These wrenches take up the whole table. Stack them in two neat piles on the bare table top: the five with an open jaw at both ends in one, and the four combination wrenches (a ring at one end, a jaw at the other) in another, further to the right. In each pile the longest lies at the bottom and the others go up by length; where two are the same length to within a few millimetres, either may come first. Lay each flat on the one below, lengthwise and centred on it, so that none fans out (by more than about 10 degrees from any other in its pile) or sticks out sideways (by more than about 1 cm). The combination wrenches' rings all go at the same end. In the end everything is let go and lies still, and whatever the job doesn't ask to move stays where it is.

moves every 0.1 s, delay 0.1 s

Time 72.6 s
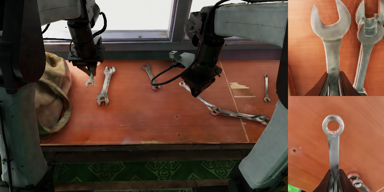C552 R548624347502600496575501566008 L462627371500600502600500500013

R541498486501480502493 L517479495507503499490
R540498485501480502493 L517479494507503499490
R540498485502480501493 L517479494507503499490
R540498485502478501493 L517479494507503499490
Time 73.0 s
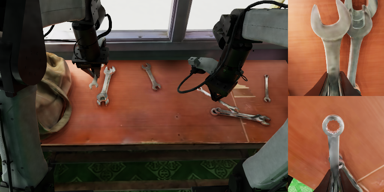C552 R564624343502600496563502577008 L466627369500600502600500498013

R539499486501477501493 L516479495507503499490
R532499488501479501493 L514480496507503499490
R525505489501479501493 L513485497507503499490
R520509490501479501492 L512489498507503499490
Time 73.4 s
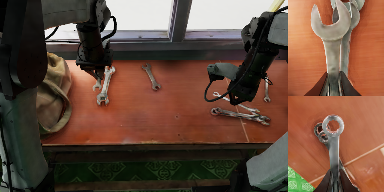C552 R575624340501600497549502587008 L469627367500600503600500496013

R518511491501481501492 L511491497507503499490
R511507493500486501493 L509488498506502499490
R507508494500486501492 L507488499506502499490
R504510495500486501492 L507489501507503499490
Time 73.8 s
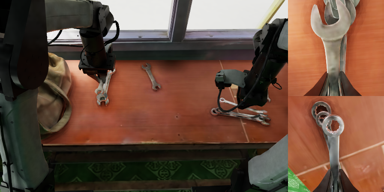C552 R579627339501600498536501593008 L470630367501600503600500496013

R504512494500487501492 L507491500506503499490
R503511494499489501493 L507490499506503499490
R502511494499490502492 L508490500506503499490
R502512495499490502492 L508491500506504500490
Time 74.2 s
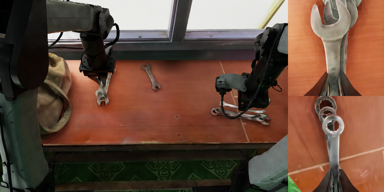C552 R579629339502600500526500596008 L470632367501600504600499496013

R501511495498492502492 L507490500505504500490
R499511495498495502492 L507492498504503500490
R499511495498498502492 L507493498504503499490
R499510494498499502492 L506493497504503499490
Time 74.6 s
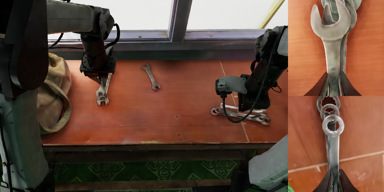C552 R580630339502600500521499598008 L470632367501600506600500496013

R499509494497499502492 L506492496503503500490
R499508494497499502492 L506492496502503500490
R499507495498500502492 L506492496502503500490
R499506495 L506492496502503500490
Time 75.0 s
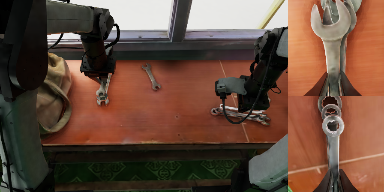C552 R580631339502600500520500598008 L470632367501600507600499496013

R499506495 L506492496502503500490
R499506495 L506492496502503500490
R499506495 L506492496502503500490
R499506495 L506492496502503499490
R499505496 L505493498502502499490
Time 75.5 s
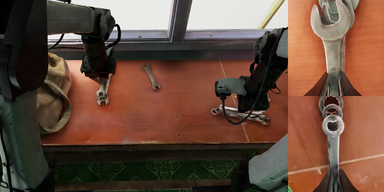C552 R580631338502600499520501598008 L471632366500600507600500494013

R499503498 L503493501
R499502499 L502493502
R499502500 L502493502
R499502500 L502493502
R499502499 L502493502
R498501499 L502493502
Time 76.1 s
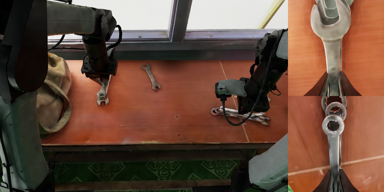C552 R580632337501600499520501598008 L472632366500600507600500494013

R498501500 L501494502
R498501500 L501496502
L501498501
hold
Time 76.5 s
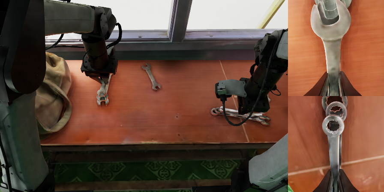C552 R580632337501600499520501598008 L472631366501600508600500493013

hold
hold
hold
hold
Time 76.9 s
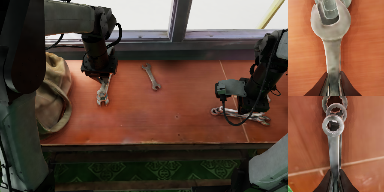C552 R580632337501600499520501598008 L472631366501600508600500493013

hold
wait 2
R501503499 L500502501
R502505499 L500505501
R502507499 L500507500
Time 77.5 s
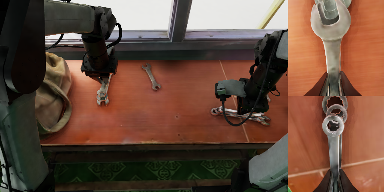C552 R580633337500600499520501598008 L472631367501600509600500493013

R502507499 L499509499
R502506499 L499509498
R501505499 L499508499
R501504499 L499507499
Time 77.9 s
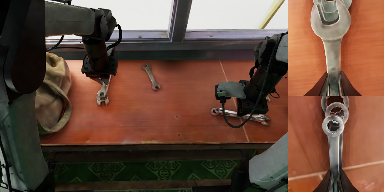C552 R580634337499600499520501598008 L472632367501600510600500493013

R501504498 L500506499
R501504498 L499506499
R501504498 L499506499
R501504498 L499505499
R501504498 L499505499
R501504498 L500505499
R501504498 L499505499
R501504498 L499505499
R501504498 L499505499
R501504498 L499505499
R501504498 L499505499
R501504497 L500505499
R502504498 L500505499
R501504497 L500505499
R501503498 L500504499
R501504497 L499504499
R502504497 L499504499
R501503497 L499504499
R501503497 L500504499
R501503497 L500504499
R501503497 L499504499
R501503497 L499504499
R501503497 L500504499
R501503497 L500504499
R502500497498500499514 L500500499499500500514
R501496497 L499497499
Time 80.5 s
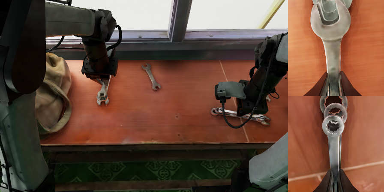C552 R580635338499600500520501598015 L472633367501600510600500493020

R501496498498500499538 L500497499499500500533
R502496500500500498527 L500497500499500500523
R503495501500500498512 L500497501500500500511
R503495501 L500497502
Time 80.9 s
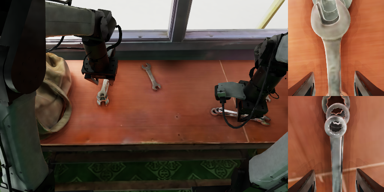C552 R580635337499600499520501598047 L472633366501600510600500493047

R502496501 L500497502
R503495501 L500497501
R504484504 L501485505
R505472508 L502473508
R508463513502508497500 L509465512502497500500
R511461516504516496500 L515465513503494499500
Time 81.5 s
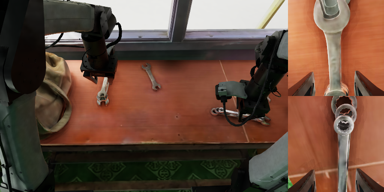C552 R580630337498600495520505598047 L472627367501600508600500493047

R515472514504523497500 L527478510502491499500
R519481515504527496500 L536489511502489500500
R521487517503527497500 L542498512500488500500
R521490518501526497500 L541505513499487501500
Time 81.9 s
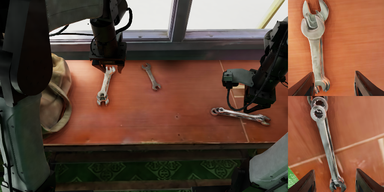C552 R584625340498600498541503591047 L484620369502599510600498498047

R519492516501522498500 L533505514499488502500
R519491516502521498500 L532507514500488502500
R519491517502521498500 L533510515501488502500
R518491517501520498500 L531513514500488502500
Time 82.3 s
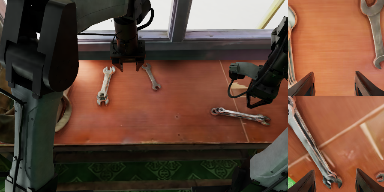C552 R589625345498600497558503581047 L497621373502599510600497506047

R518491517501521498500 L530519512500488503500
R520491518501522498500 L529524513500488503500
R519491517501520497500 L524523511500489503500
R521492518501522497500 L521525510500488503500
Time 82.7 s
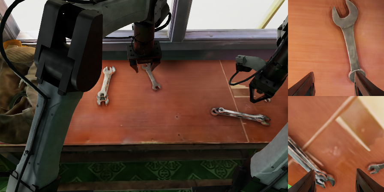C552 R594626349498600497572503569047 L508627376502600509599497514047

R522491519501525498500 L519526510500487503500
R526491522501528497500 L514526509501487503500
R527492522501529497500 L509526505500487503500
R527492523501529497500 L502522504500488503500
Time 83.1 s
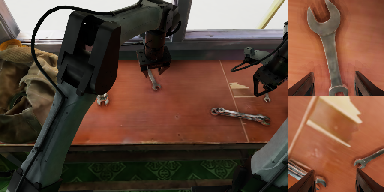C552 R601626356498600497588504547047 L513635377500600507597499525047

R527492522501530498500 L500519506501490502500
R527493522501530497500 L499514506502493502500
R526495522501530497500 L497511503501495503500
R524506520501530498500 L495512500499497504500
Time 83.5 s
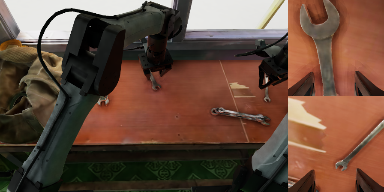C552 R608627362497600497597503522047 L514636379501600509595496530047

R523514518501529498500 L495512500499497504500
R517512512501522498500 L495512500499498504500
R514510512501521497500 L495512500499498504500
R513506513502521497500 L495512500499498504500
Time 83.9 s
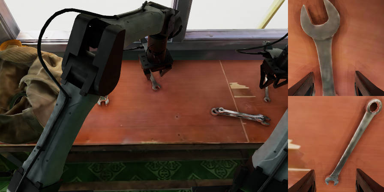C552 R611633364496600495600504503047 L514636379501600509595496530047

R513505513502520497500 L495512500499498504500
R511506510502520497500 L495512500499498504500
R510504509502519497500 L495512500499498504500
R509503507502518497500 L495512500499498504500
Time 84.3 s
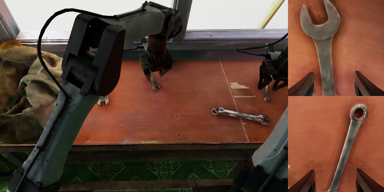C552 R613637367497600496599503486047 L514637379500600509595497531047

R507503505501516498500 L496510500499498504500
R506504504500514498500 L497506500
R504506502500512498500 L498506501
R504507502500511498500 L498506501
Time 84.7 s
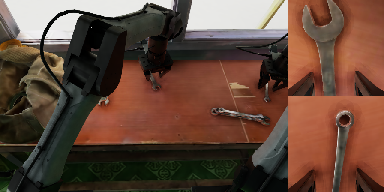C552 R614638368497600498596502473047 L514638379498600509595499532047

R504507501500508498500 L498506501
R503507500499506499500 L498506500
R503507499499504499500 L498506500
R503507499498503499500 L498506500
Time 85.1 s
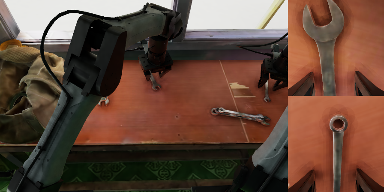C552 R614638368498600499595502469047 L514638379498600509595499532047

R502507498498503499500 L498506500
R502507499 L498506500
R502507498 L498506501
R502507498 L498506500
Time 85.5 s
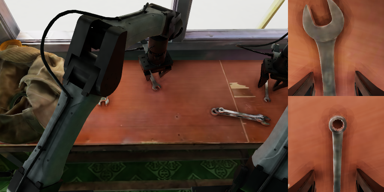C552 R614638368498600499595502468047 L514638379498600509595499532047

R502507498 L498506500
R502507498 L498506500
R502507498 L498506500
R502507498 L498506500
R501507498 L498506500
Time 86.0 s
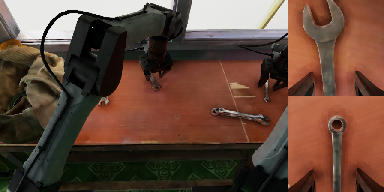C552 R614638368498600499595502468047 L514638379498600509595499532047

R501507499 L498506500
R501507499 L498506500
R501507499 L498506500
R501507499 L498506500
R501507498 L498506500
R501507498499501500460 L497506500499500501460
R501507499499501500460 L497506500499500501460
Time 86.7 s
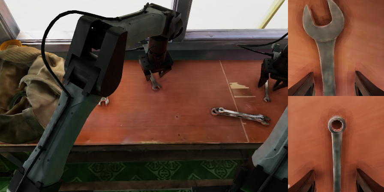C552 R615638369500600499594500467017 L514638379497600509595499532020

R498507498498501502475 L498506499499500500474
R496506497498500502493 L498506499499500500487
R497507497498500502493 L498506499499500500488
R497506497498500502494 L498506498499500500488
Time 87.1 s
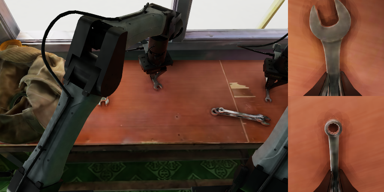C552 R616638369500600500594500467007 L514638379497600509595500532013

R497506497 L498506498
R498495500 L500494501
R500483503 L502482504
R498470502499493501494 L496469503500503500490
R497459502502485499494 L489458502502506498490
R494456500504480498494 L480452499504508497490
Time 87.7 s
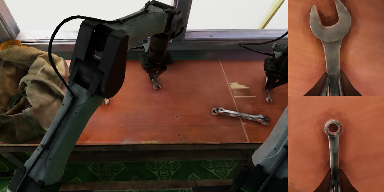C552 R614636366496600493596501471007 L513637377494600504595505530013

R492453498506478498494 L473444497505509495490
R492449498508479497494 L468439496506508495490
R487456495508479497494 L465448497507509494490
R483468491506478498494 L462462495506510494490
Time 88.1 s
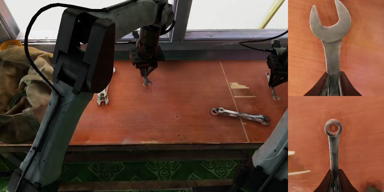C552 R612628363497600494599502489007 L503627375494600505597504524013

R481478491504479498494 L464474492504509496490
R481481492504478498494 L463477491503510496490
R482480493505478498494 L464477490504510495490
R484478494506480498494 L467475491504510495490
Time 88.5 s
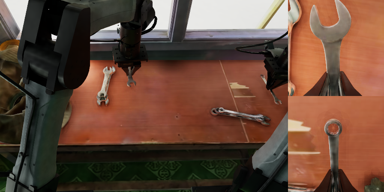C552 R606627358496600492600504508007 L489627371494600504598505517013

R483478493506478498494 L466474492505510495490
R480479491506475498494 L465475492505512495490
R484481494506479498494 L475477493504510495490
R483481494506478498494 L479484495505511495490
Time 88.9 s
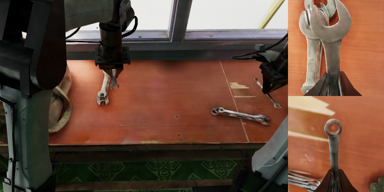C552 R601626353497600493596505529007 L476625368495600504599504510013

R481482491506476498494 L482492496505511495490
R476482487505473498494 L486498493504512495490
R476481487506471498494 L490499496504512495490
R477482488506471498494 L497495498504511495490
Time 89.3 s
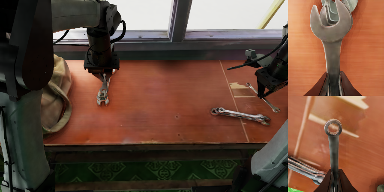C552 R595626348498600493587505548007 L471630367496600505600504501014

R477484487505470499494 L500491500505510495490
R477485487505470499494 L502492499504507495490
R477486487505470499494 L502493497502504496490
R478485488505470499494 L502493496502503496490
